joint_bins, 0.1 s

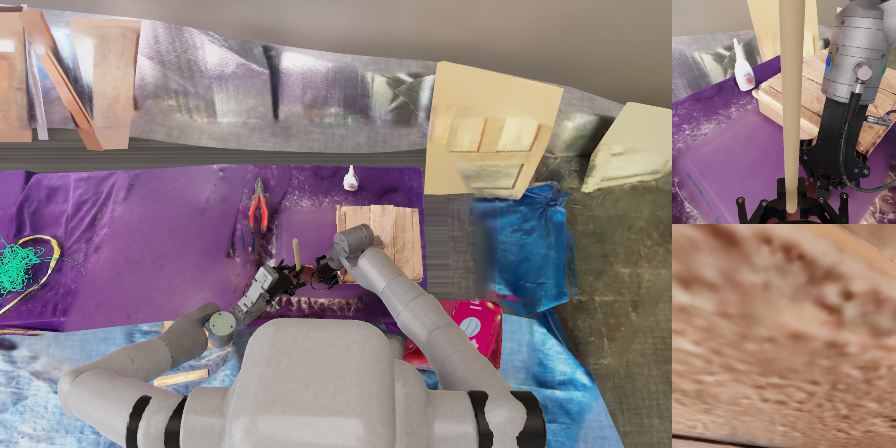R joints 27 -4 -44 -45 131 2 -66, 338 33 11, -15 33 -93, -90 -44 -1, 0. L joints -12 47 75 -82 -39 -23 6, 344 93 91, 65 -65 -39, -70 -71 2, 10. Camera 51 -15 1337, 32 0 -95, -1 -100 -1

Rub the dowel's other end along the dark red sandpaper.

128 128 128 128 128 128 128 0 128 128 128 128 128 128 128 0
